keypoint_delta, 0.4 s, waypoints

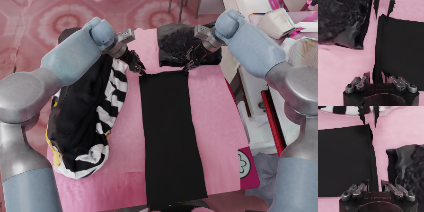R 103 811 554, -47 88 0, 1 0 100, 28. L -64 811 543, 46 88 9, 19 0 -98, 29. Camera 851, 0 91 42, 100 0 0

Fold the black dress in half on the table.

R502518501498499505497499496 L499517501498501505500501496
